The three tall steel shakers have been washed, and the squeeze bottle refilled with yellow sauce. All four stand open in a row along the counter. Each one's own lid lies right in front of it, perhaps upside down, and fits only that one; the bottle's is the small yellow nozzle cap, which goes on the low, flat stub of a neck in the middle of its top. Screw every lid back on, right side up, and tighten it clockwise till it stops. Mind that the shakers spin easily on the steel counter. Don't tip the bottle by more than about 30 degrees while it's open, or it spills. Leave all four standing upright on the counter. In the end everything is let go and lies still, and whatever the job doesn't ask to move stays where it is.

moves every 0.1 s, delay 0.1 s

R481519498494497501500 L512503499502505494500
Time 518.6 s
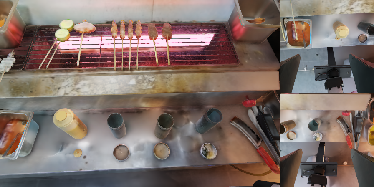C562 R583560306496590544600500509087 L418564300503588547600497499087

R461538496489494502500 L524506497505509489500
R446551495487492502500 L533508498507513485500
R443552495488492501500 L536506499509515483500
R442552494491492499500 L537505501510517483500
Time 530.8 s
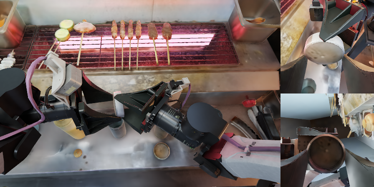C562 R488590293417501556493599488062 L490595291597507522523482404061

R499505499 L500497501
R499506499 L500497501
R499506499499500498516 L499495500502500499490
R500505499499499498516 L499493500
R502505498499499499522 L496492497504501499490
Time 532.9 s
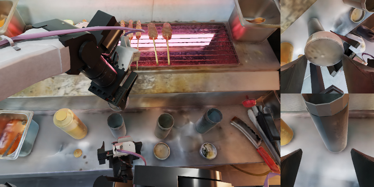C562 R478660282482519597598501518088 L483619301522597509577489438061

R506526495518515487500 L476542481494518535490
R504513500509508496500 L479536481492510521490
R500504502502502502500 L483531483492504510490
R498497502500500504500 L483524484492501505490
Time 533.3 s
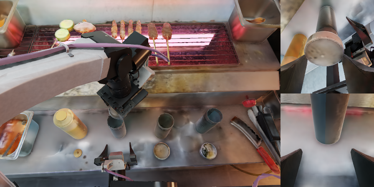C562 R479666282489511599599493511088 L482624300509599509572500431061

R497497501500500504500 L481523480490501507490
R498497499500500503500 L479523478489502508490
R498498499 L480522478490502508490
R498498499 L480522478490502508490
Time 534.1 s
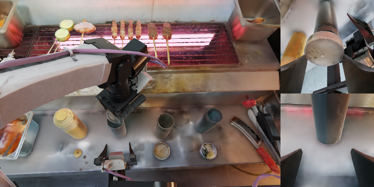C562 R479666282489511599599494512088 L478629296503600502571499430061

R499498500 L495505496
R499498500 L498502498
R499498500
R499498500
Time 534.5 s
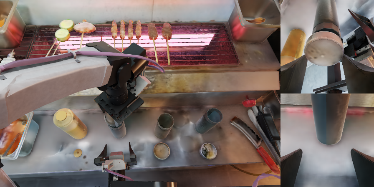C562 R478666282489511599599496512088 L477630295502600501571499430061

hold
R500498500
hold
hold
R499498500
R499498500
R499498500
R499498500
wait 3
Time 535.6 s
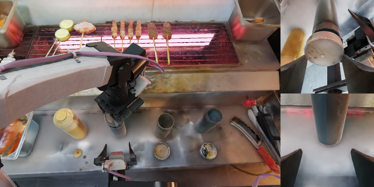C562 R478665282489511599599496512088 L477630295502600501571499430061

hold
R503504517501501495500
R505508534502502490500
R509514543502503486500
R511523542502503483500
R506520525501500489500
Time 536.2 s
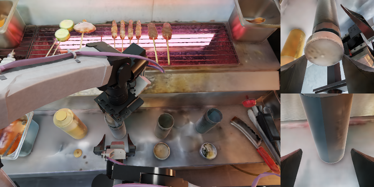C562 R478663295495507600600501505088 L477630295502600501571499430061

R502516511500499493500
R501515502499498495500 L499500498
R501514500499498497500 L497501495
R501514500499498497500 L496504492502500497490
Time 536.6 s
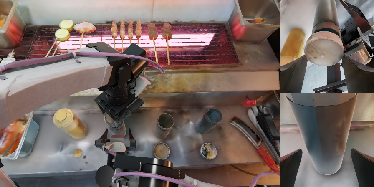C562 R479663297496507600600499504088 L477631294502600500571499430061

R501514500499498497500 L496504491506500494490
R501514500499498497491 L498498494508500491490
R501514500500498497491 L498497496508501492490
R501514500500498497483 L501498500508501492490
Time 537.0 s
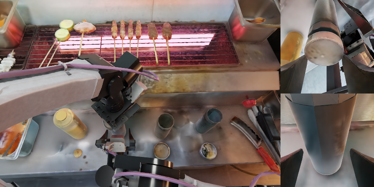C562 R478663297496506600600499504079 L476634292509599507572498430061

R502513500499498496487 L503497502508501493490
R502508500499499497471 L504495503506501494490
R500503501500499499477 L505493505505501496490
R500501501500500500488 L504493504504501497490
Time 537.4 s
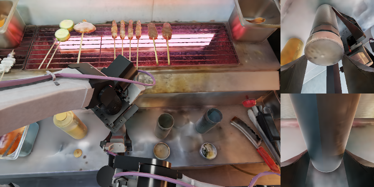C562 R479666296494507600600496506057 L477635293514598513572499430061

R500501501500500500488 L503492504503501497490
R501501501500501500488 L502492503503501498490
L502492503503501498490
L502492503503501498490
L502492503503501498490
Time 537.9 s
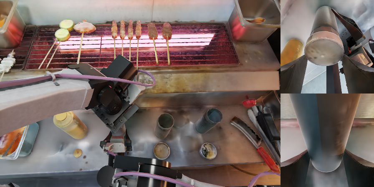C562 R479666296494507600600496506057 L477635293515598514572499430061

L502493503503501498490
L502496502
hold
hold
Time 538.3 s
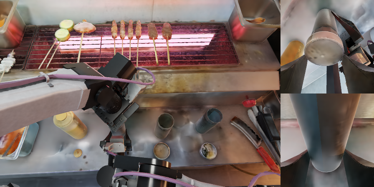C562 R478666296494507600600496506057 L478633294517597516572499430061

hold
L500502501
L500505502500500501490
L499509500498500502490
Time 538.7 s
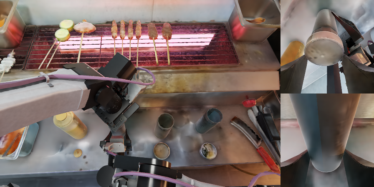C562 R478666296494507600600496506057 L478633294518597517571499430061

L498513498497500503490
L497514498496500504490
L497514497496500504490
L497511498497500503490
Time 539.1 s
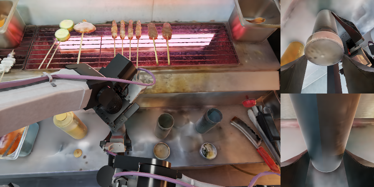C562 R478666297494507600600496506057 L478635294516597515571499430061

L498509499498500503490
L498508499498500503490
L498508499498500502490
L498508499498500502490
L498508499498500502490
L499507499
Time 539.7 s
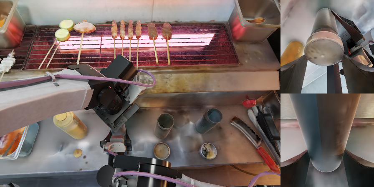C562 R478666297494507600600497506057 L477636294516598514571499430061

L499504499
hold
hold
hold
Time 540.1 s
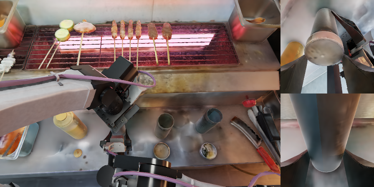C562 R478666297494507600600497506057 L477637294515598514571499430061

L499508499
L499515498500502500490
L499515499
L499514499499503500490
L498513499499506501490
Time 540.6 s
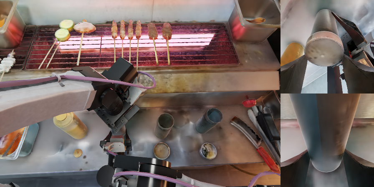C562 R478666297494507600600496506057 L478638294516598514571499429061

L498512499499509501490
L498512500499523501490
L498512501499535502490
L499511503499551502490
